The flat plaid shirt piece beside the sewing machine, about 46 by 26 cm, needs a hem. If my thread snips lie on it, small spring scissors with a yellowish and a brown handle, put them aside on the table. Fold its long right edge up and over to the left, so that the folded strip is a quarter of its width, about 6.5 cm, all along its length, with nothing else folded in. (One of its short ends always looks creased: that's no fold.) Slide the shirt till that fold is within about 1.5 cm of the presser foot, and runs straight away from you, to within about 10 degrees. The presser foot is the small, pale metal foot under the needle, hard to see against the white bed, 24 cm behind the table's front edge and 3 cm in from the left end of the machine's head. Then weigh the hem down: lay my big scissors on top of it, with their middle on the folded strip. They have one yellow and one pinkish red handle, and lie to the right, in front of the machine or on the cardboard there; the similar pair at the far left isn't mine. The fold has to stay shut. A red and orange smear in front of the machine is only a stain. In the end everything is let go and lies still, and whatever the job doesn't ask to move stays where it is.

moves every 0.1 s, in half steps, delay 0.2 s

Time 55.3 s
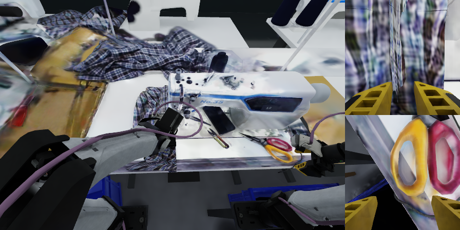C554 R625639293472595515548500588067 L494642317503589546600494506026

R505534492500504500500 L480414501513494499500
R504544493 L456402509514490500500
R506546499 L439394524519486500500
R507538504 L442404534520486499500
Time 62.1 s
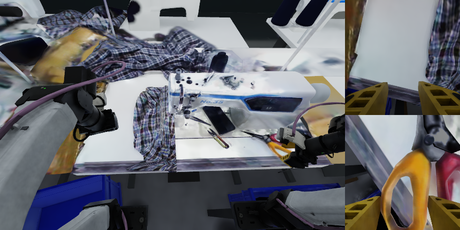C554 R612637299473595515550501587056 L445611313490594532596501528037

hold
R471498497501506498490
R442498493501512498490
R414500489500518500490
R432504491499516502490
R434508495499522504490
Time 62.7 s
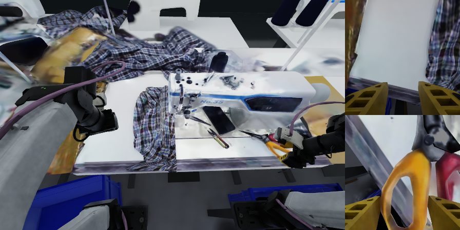C554 R608635298475595516551499586056 L445611313490594532596501528037

R431510496499524504490
R412510492501526503490
R433506497501522503490
R438506500501526503490
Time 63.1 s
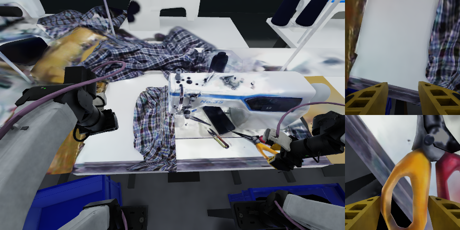C554 R596635296476596516555499583056 L445611313490594532596501528037

R435508500499530504490
R417510496499530504490
R439508498501526503490
R444508502501530503490
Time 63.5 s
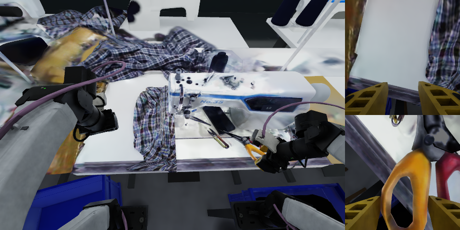C554 R584634294477596518560500580056 L445611313490594532596501528037

R440510504500532500490
R422510502501532498490
R443508506503530499490
R449508512504536501490
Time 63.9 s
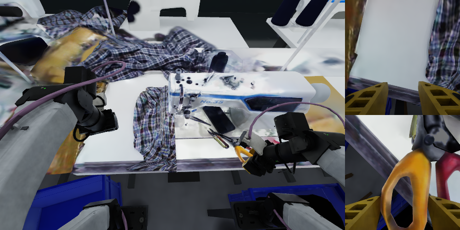C554 R572634292478596518565501576056 L445611313490594532596501528037

R442508515504540501490
R422508513506536502490
R440506515508532503490
R442504522509536504490
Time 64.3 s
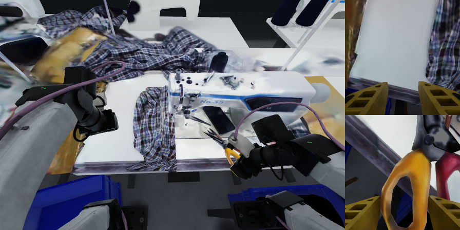C554 R561634289481596518570501571056 L445611313490594531596501528037

R433500525511538502490
R413498524512534503490
R427492531514530507490
R423486541518536509490
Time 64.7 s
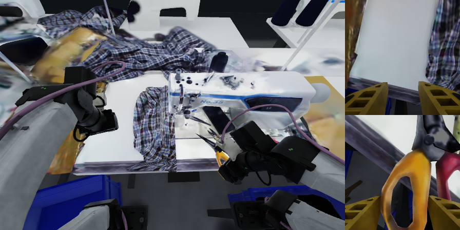C554 R552636286485597517576500565056 L445611313490594531596501528037

R415486538518538509490
R399488534516538508490
R417490532515532510490
R420490534517536511490
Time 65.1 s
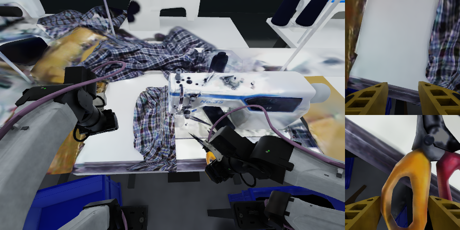C554 R542636286489598519582499558056 L445611313490594531596501528037

R415490531516538508490
R399492527514538507490
R418494527513532509490
R424494529515534510490
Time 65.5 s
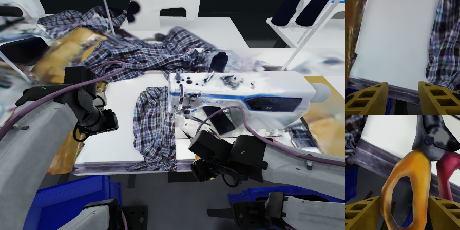C554 R530635287491597521588497548056 L445611313490594531596501528037

R421496525514536507490
R404498523514536504490
R425500520511530505490
R433500525512534503490
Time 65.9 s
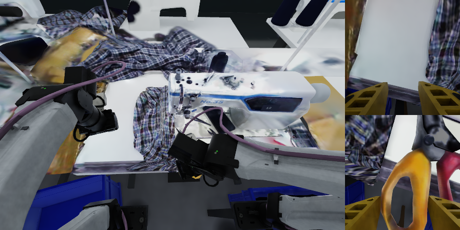C554 R518635288493597524593498536056 L445611313490594531596501528037

R435502529511536502490
R427502531512536500490
R428506548512530500490
R439506563510528499490
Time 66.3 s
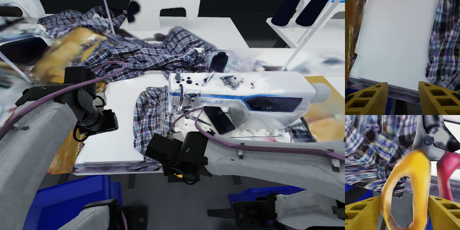C554 R506634290495597526597499523056 L445611313490594531596501528037

R462508559511520498490
R474510569509518497490
R486510572509516497490
R480510578509514497490
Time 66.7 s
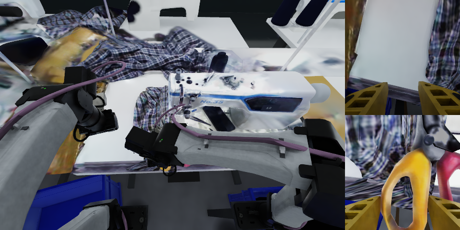C554 R496634295496596526599500514056 L445611313490594531596501528037

R484510561509510497490
R488520544509506497490
R493528536509504497490
R493528529509502497490
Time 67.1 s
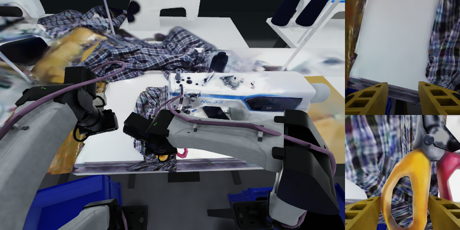C554 R493634304499596527600500506056 L445611313490594531596501528037

R492530526509502497490
R489530524510500499490
R488530526512500500490
R489526524512500500490
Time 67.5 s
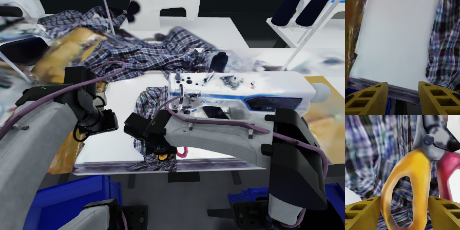C554 R494637305501597526600497506056 L445611313490594531596501528037

R493530522510502499490
R497534519510502499490
R497540519510502499490
R500540519509502497490
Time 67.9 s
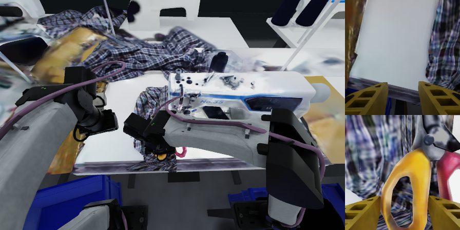C554 R492638306500596526600499506056 L445611313490594531596501528037

R500534519509502497490
R500528519509502497490
R499526516508502498490
R499526516508502498490
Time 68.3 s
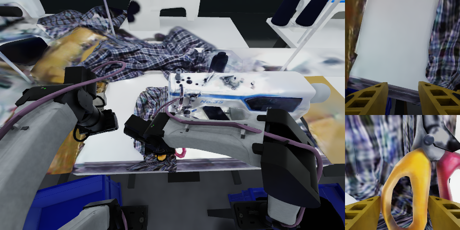C554 R492640306500596527600499506056 L445611313490594531596501528037

R499526516508502498490
R501524513507500497490
R502518508
R503512502
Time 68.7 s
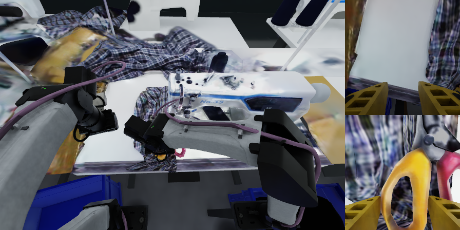C554 R492641307500596530600498505056 L445611313490594531596501528037

R504508498
R504506498
R503504495
R503504495
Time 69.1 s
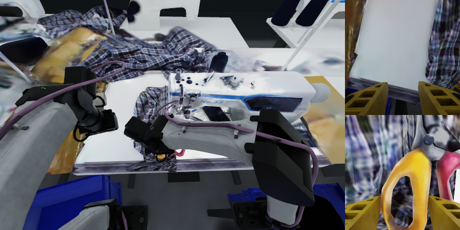C554 R492643309500595532600498505056 L445611313490594531596501528037

R503502495
R503502495
R503502495
R502502497
R502502497
R502502497
R502500497
R502500497
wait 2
R499500497500500500514
R499500497500500500511
R500498500500502500508
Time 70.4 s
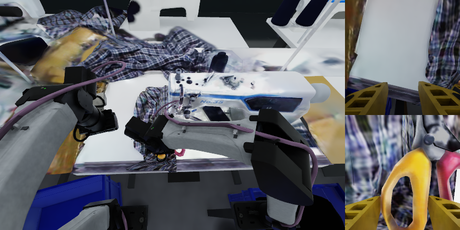C554 R492643308500595531600498506057 L445611313490594531596501528037

R498494503
R497492505
R494492506
R494474506
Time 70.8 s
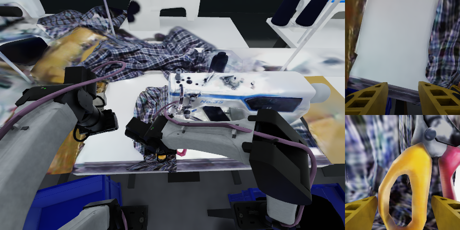C554 R493644307502596529600496506067 L445611313490594531596501528037

R496456507
R494426498
R490402489506502506500
R496384459506502506500
R503370433506502506500
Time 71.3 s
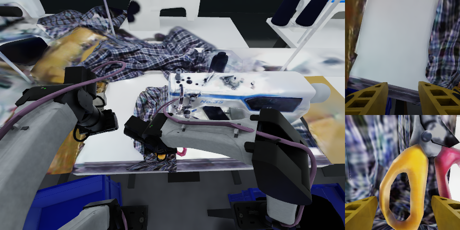C554 R493641307503596528600495506067 L445611313490594531596501528037

R508362412506500506500
R511364407506502506500
R515400441507506504500
R518436473505508503500
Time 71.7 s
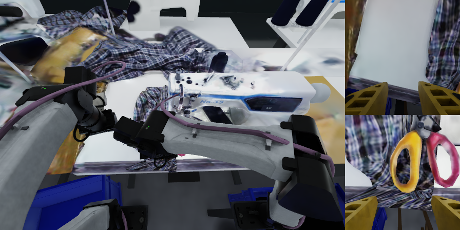C554 R492626297502596528600496508067 L445611313490594531596501528037

R517464497506508502500
R510474507505506503500
R504472508507506504500
R502472508507504507500
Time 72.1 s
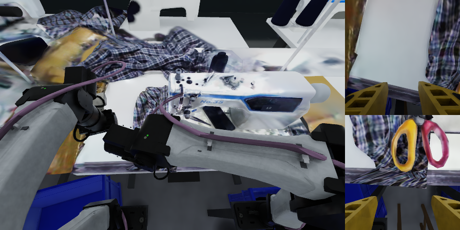C554 R493619290503596528600495508067 L445611313490594531596501528037

R500474507507504507500
R498476506504502508500
R498484503
R496494502
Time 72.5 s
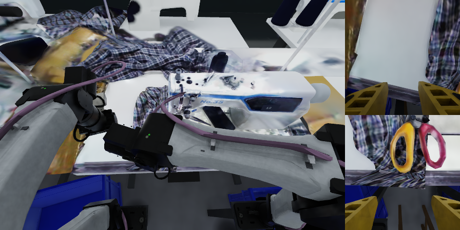C554 R494617290502595530600496506067 L445611313490594531596501528037

hold
hold
hold
hold
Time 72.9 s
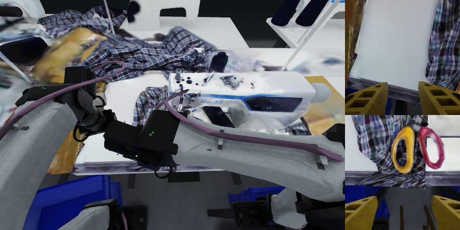C554 R494615291500595531600498505067 L445611313490594531596501528037

hold
hold
hold
hold
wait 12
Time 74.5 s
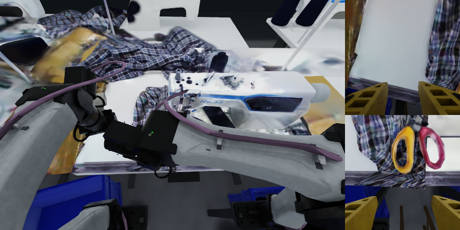C554 R494615291501595531600498505067 L445611313490594531596501528037

done
